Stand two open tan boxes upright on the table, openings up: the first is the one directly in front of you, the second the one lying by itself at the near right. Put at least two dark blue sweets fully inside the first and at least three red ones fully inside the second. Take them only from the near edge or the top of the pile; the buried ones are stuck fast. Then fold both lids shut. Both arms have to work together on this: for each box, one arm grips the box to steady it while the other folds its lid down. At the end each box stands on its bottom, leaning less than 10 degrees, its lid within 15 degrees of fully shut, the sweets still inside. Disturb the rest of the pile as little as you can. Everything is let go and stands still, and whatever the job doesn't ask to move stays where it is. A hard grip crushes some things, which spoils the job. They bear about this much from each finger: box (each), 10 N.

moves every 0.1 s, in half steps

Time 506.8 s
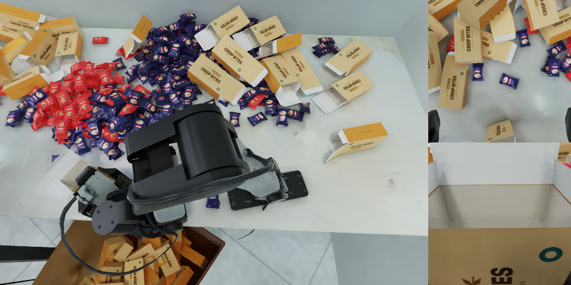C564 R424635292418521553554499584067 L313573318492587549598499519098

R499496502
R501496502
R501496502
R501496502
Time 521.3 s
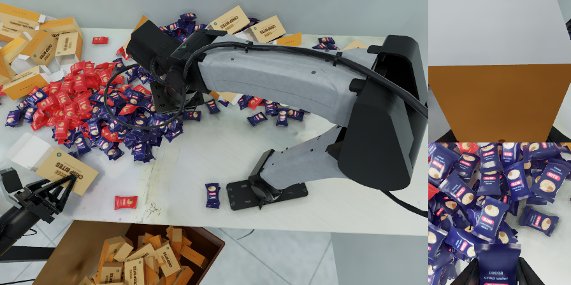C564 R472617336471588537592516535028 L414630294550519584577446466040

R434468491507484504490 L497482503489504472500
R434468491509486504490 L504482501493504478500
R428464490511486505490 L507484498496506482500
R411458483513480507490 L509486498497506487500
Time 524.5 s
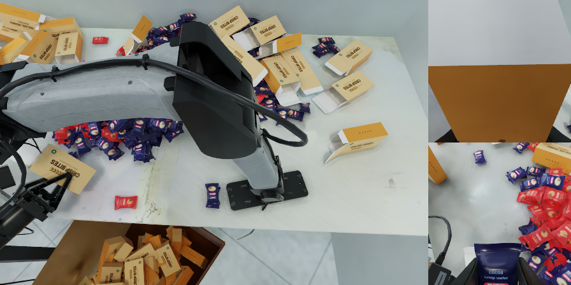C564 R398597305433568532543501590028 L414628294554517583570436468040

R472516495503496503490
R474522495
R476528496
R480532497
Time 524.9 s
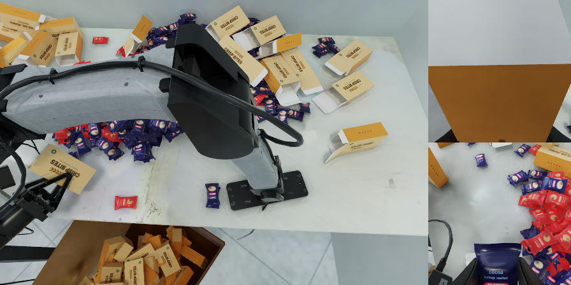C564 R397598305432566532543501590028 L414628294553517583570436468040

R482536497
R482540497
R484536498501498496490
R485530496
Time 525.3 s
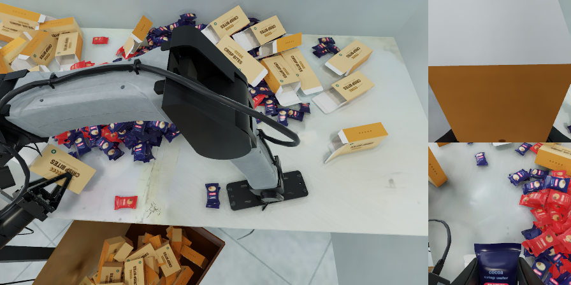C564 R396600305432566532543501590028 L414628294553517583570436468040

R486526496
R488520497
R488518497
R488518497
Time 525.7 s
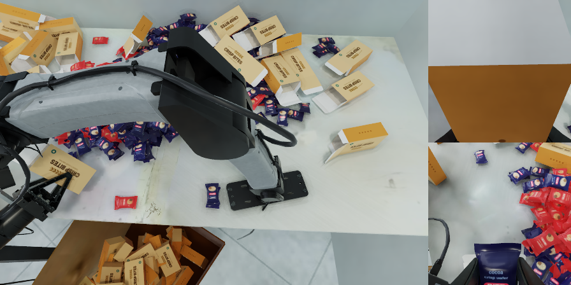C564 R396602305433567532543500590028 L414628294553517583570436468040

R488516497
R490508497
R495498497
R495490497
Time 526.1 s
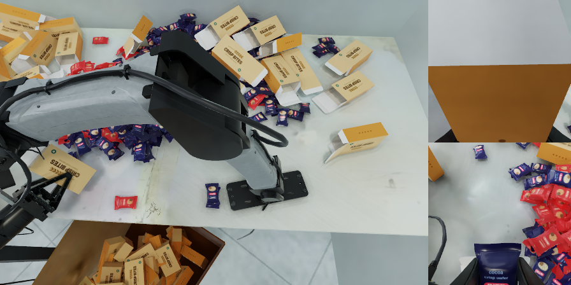C564 R395604305434568532543500590028 L414628294553517583570436468040

R497490497
R499492498
R499492498
R499492498
R499492498
R499494498
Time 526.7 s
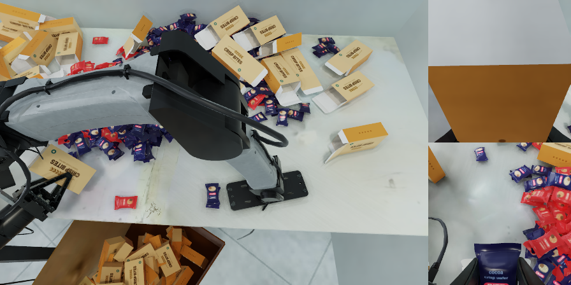C564 R394604305433567532543500590028 L414628294553517583570436468040

R501496498
hold
hold
R512520495
R521544491497500497490
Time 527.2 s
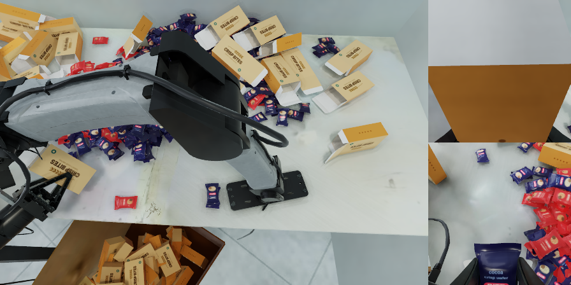C564 R394605305433567531542500591028 L414628294553517583570436468040

R537564487490500481490
R548562483486500467490
R534534488484502473490
R521526491484502475490
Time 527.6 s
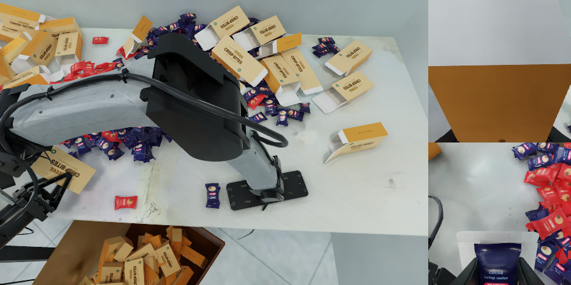C564 R398610303439574528541499591028 L414628294553517583570436468040

R516530496489504480490
R517536498490504483490
R520538501494504484490
R516530502495504488490
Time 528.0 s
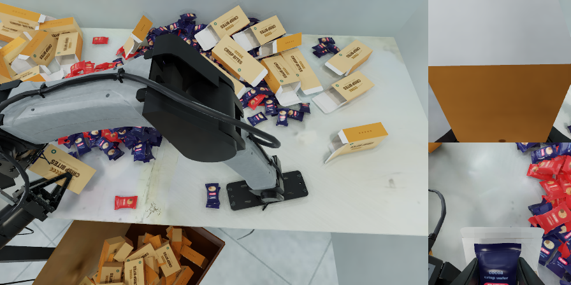C564 R399611302442577526541500591028 L414628294553517583570436468040

R512526503496504491518
R510522503496502493518
R506514502497502495513
R504506501
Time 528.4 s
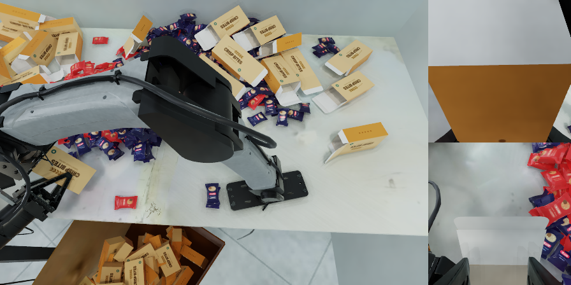C564 R400613301445580525542500591045 L414628294553517583570436468040

hold
hold
hold
hold
R520474495499500496500
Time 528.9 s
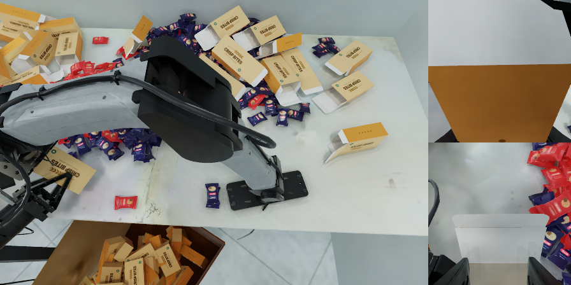C564 R400614301446581525542500591045 L414628294553517583570436468040

R540450490498502491500
R561434497490512489500
R575422507484522492500
R588438519478532490500
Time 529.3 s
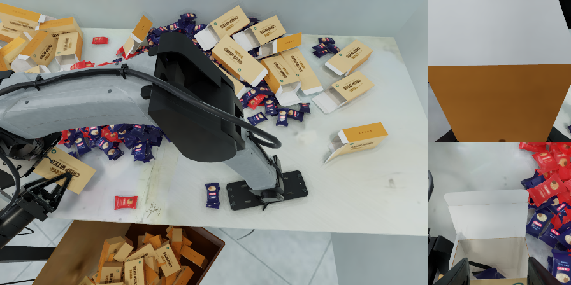C564 R407610301454585524547501588045 L414628294553517583570436468040

R592456526474536489500
R596482537473540485506
R599502540474540481506
R601518533473538478500
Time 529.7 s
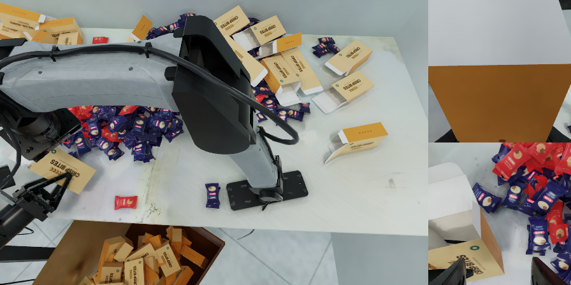C564 R419608307465591521564507576050 L414628294553517583570436468040

R605526527473536476500
R580514517480526482500
R578512518482528483500
R580514519480530482500
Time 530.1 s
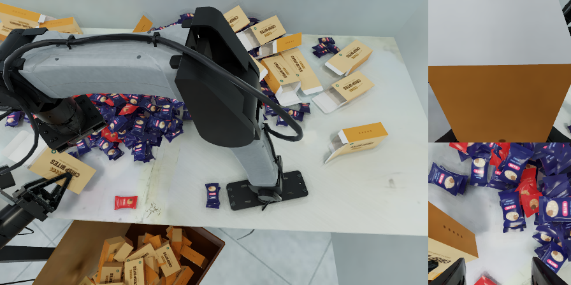C564 R429614312478596515576507565050 L414628294553517583570436468040

R569510514483524485500
R574510517482526483500
R575510515482528481500
R564506508486522484500
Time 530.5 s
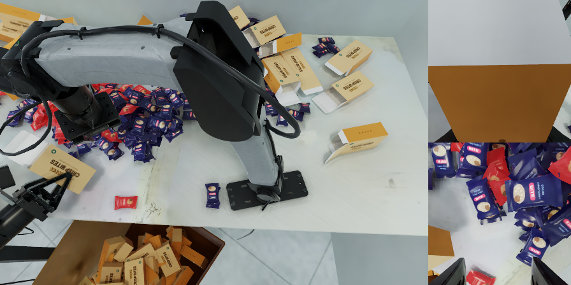C564 R437618316488599509585506553050 L414628294553517583570436468040

R565512513484526483500
R560514509483524485500
R556514508485522486500
R548518506489516487500
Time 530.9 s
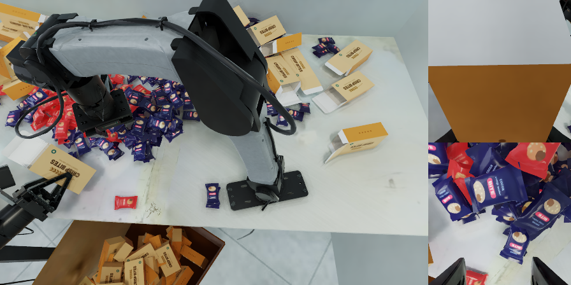C564 R443620319494600504591504542050 L414628294553517583570436468040

R538520497492510490500
R534524495492506490500
R530520497494504492500
R522516502497504495500
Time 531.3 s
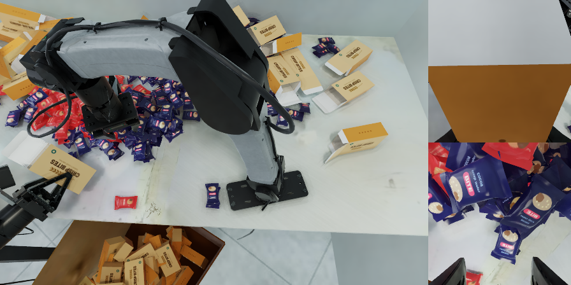C564 R446623319498600501592502539050 L414628294553517583570436468040

R520518501497504495500
R522518502498504493500
R522518502498504493500
R520516501498504493500
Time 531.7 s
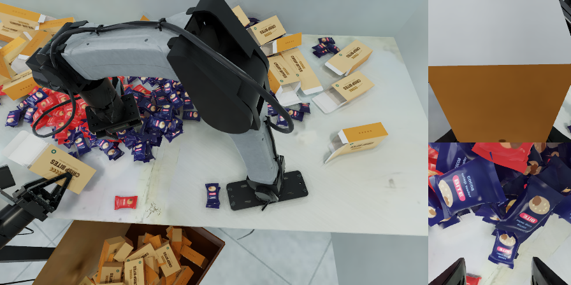C564 R447625319498600500593501537050 L414628294553517583570436468040

R519512499498502493500
R519510499497502495500
R519510499497500495500
R519508499498500493500
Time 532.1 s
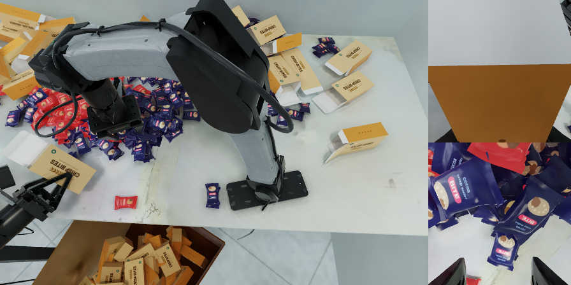C564 R447626319498600500593501537050 L414628294553517583570436468040

R517506498
R515504498
R515504498
R513502497
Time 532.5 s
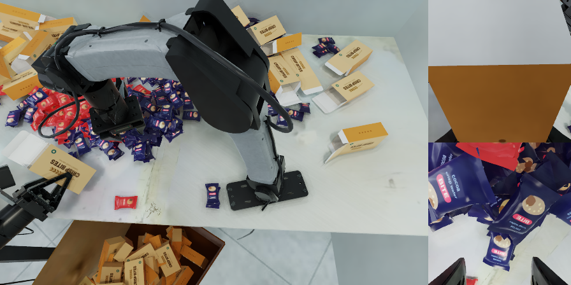C564 R448627319500600499593500536050 L414628294553517583570436468040

R508498500
R504498501
hold
hold
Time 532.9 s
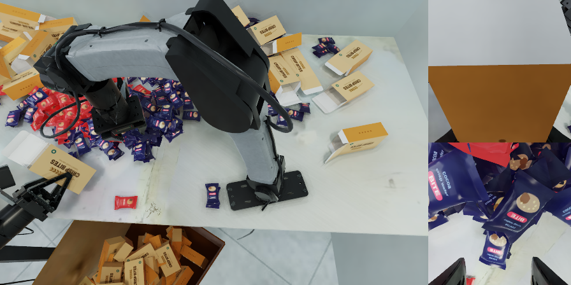C564 R449627319501600499593499536050 L414628294553517583570436468040

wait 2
R499502496501516496500
R500506494501532490500
R498510491500546485500
R496512493500554484500
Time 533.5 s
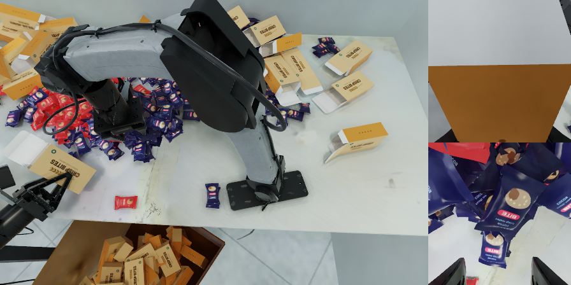C564 R450628319506600497597495524050 L414628294553517583570436468040

R492532492501546488500
R488548489502534494500
R493558486503522497500
R497564487501516496500
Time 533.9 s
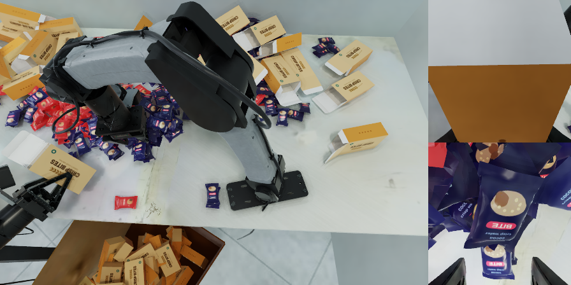C564 R451634318510599496599490508050 L414628294553517583570436468040

R499554489501510496500
R496542493501508496500
R493526494
R493518494
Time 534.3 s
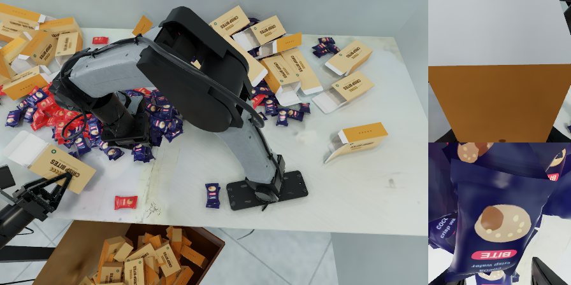C564 R451639317512599495599488505050 L414628294553517583570436468040

R494512492
R496512493
R496512493
R496512493
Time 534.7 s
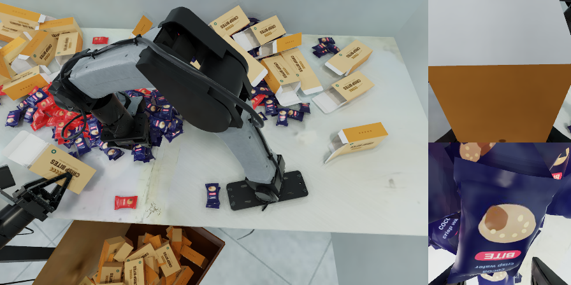C564 R451639317512599496599488505050 L414628294553517583570436468040

R497510495
R499508498
R500502500502500501470
R500500500502500501470
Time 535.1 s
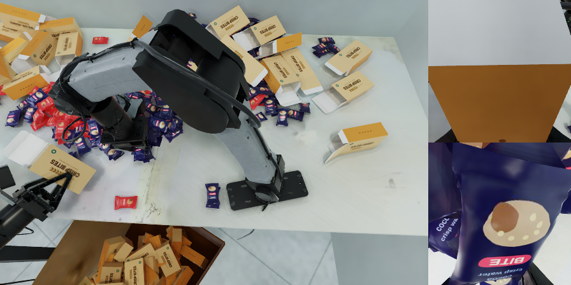C564 R451641316513599496599487504033 L414628294553517583570436468040

R500500500502500501484
R498498501499500502492
R498498501499500502492
R498498501499500502492
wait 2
R496462501500498500490
R493428502
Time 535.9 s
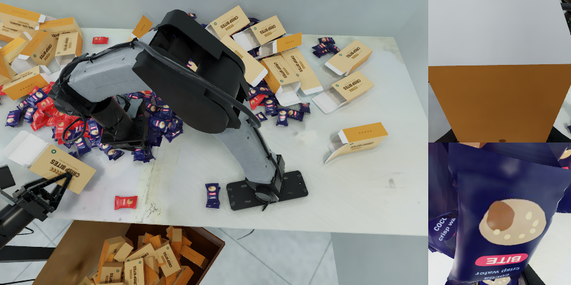C564 R451639316513599496599487504029 L414628294553517583570436468040

R474406504510488511490
R458400503518476519490
R440394507527466530490
R432392509532460535490
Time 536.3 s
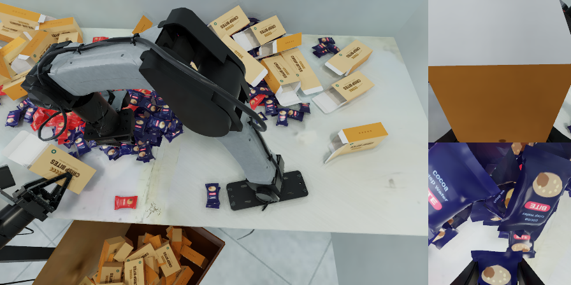C564 R444630315505600503599494513028 L414628294553517583570436468040

R441408503531458531490
R439420503531458531490
R432424501531456531490
R426418499533456533490
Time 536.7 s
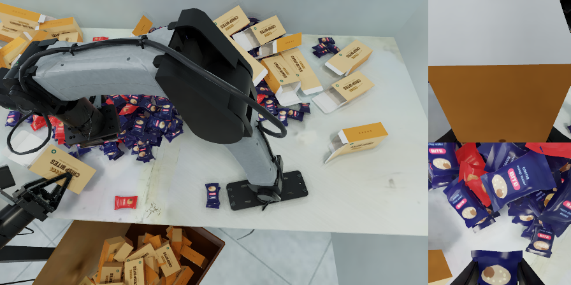C564 R437623314494599513595502530028 L414628294553517583570436468040

R418410499534458536490
R413404500534458538490
R411396502535460540490
R409390501536460543490
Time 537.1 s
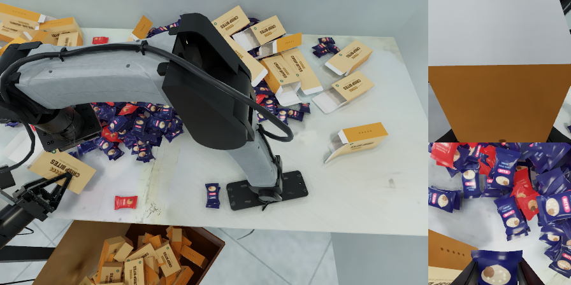C564 R425615312476594524585508552028 L414628294553517583570436468040

R409386499536460544490
R408380497538460545490
R410378495538460545490
R411378491536460543490
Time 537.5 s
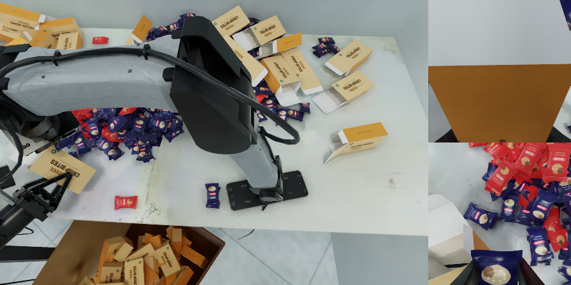C564 R414607310458586530571511569028 L414628294553517583570436468040

R413388486537458539490
R412396479538456537490
R413424475538454530490
R419448477533458523490
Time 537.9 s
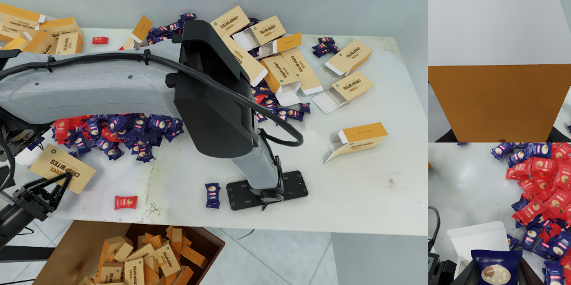C564 R403599306442575531554506584028 L414628294553517583570436468040

R428466481528464520490
R444488492519476513490
R457498497512486511490
R469502498506492508490
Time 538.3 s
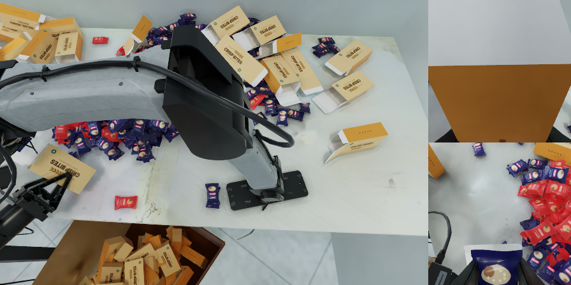C564 R398599305437571531544501590028 L414628294553517583570436468040

R477508500502496507490
R480512499503496505490
R482512499
R481510501501498504490
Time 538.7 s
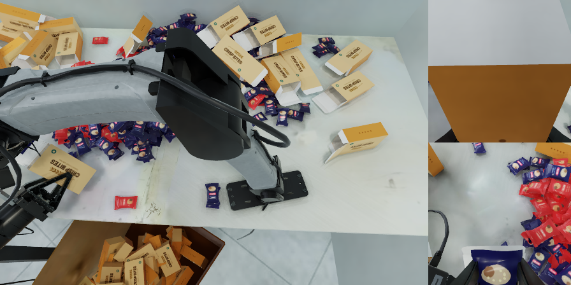C564 R397602305437572531544500590028 L414628294553517583570436468040

R481510501
R481504501
R483500502500498506490
R483494502500498506490
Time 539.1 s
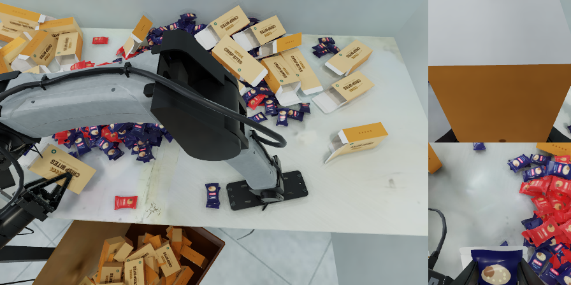C564 R397604305438572530544500590028 L414628294553517583570436468040

R484494500500498506490
R485494502500498506490
R485494500500498506490
R487492501500498506490
R490494499
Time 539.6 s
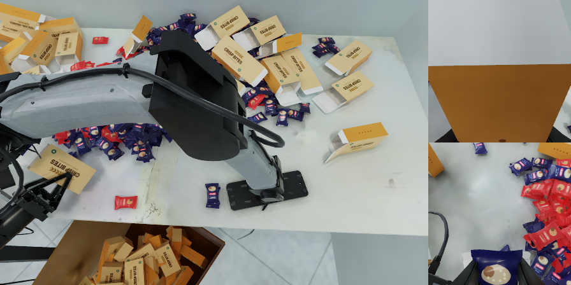C564 R395603305436571530543500590028 L414628294553517583570436468040

R494496500
hold
hold
hold
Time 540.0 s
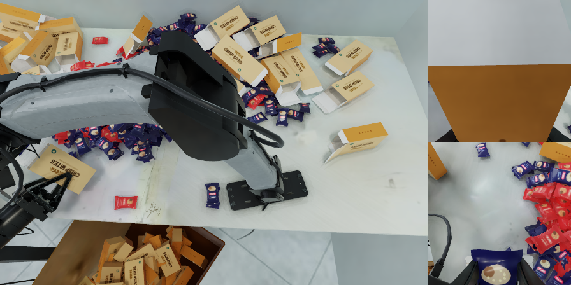C564 R395603304435570530542501591028 L414628294553517583570436468040

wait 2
R510522494
R519546490499500498490
R535560486492500481490
R539544483487500472490
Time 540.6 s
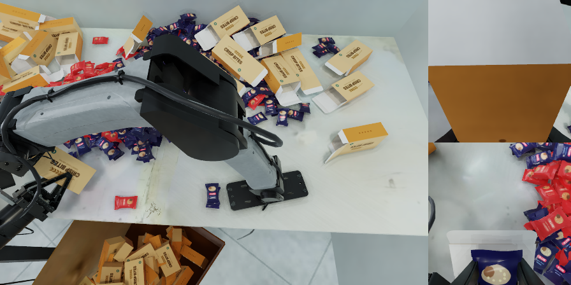C564 R398613304440575529542499591028 L414628294553517583570436468040

R524510486489500480490
R515504489490502483490
R510504492489502485490
R507502496491504487490
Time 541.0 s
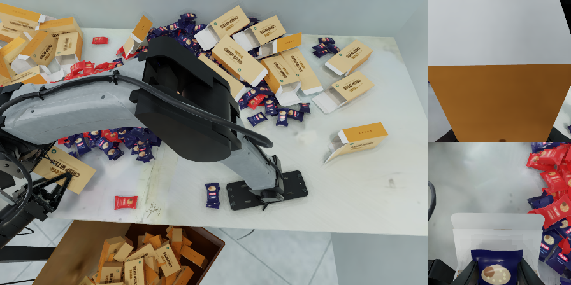C564 R399614302446580525541499591028 L414628294553517583570436468040

R507498496494504492490
R511496497495504495490
R509494498
R506492500496504499518
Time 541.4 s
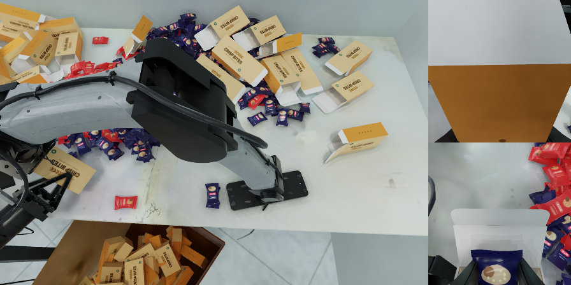C564 R400615302448582524541499591030 L414628294553517583570436468040

R504490501498504499518
R502490501498504499513
R500490500
R500496500
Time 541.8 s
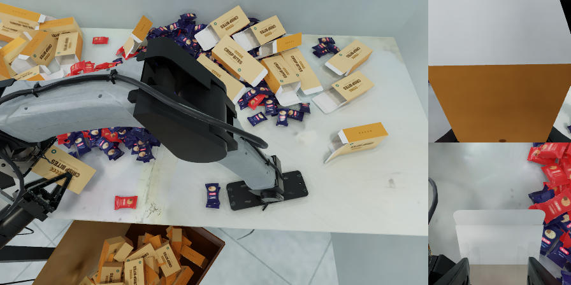C564 R400614302448582524542501591045 L414628294553517583570436468040

hold
R502504501
hold
R513488499501500498500
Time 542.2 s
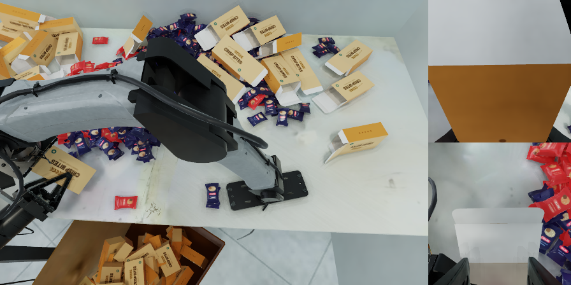C564 R401614302449583524543500590045 L414628294553517583570436468040

R524472496502500494500
R524448494501500498500
R519424492501500504500
R512432493502500509500
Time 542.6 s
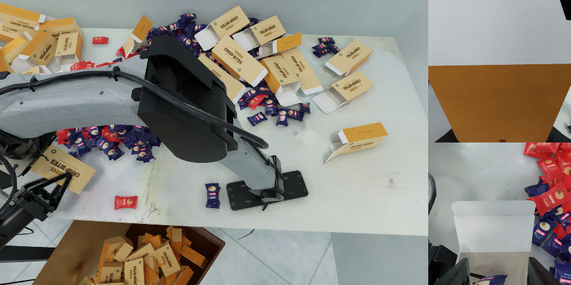C564 R402611302451584524543499590045 L414628294553517583570436468040

R512446493502498509500
R512456495502498507500
R509462496502498507500
R507464496502498507500
